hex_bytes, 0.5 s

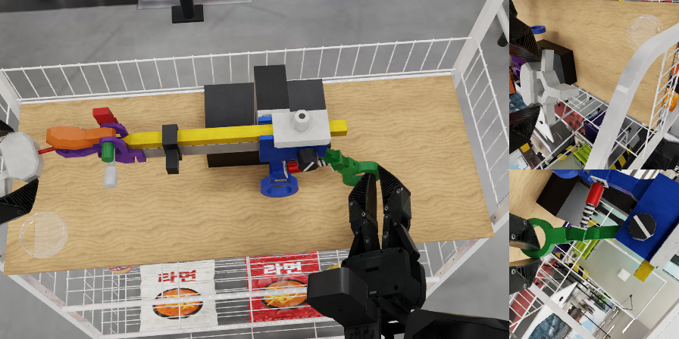R 154 674 310, 7 12 99, 80 -60 2, 8. L -247 560 282, 49 62 61, -42 -45 79, 53. Camera 774, 0 90 43, 100 0 0

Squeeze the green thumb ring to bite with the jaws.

7ED75F804833807942FFF800800800800800800DDA
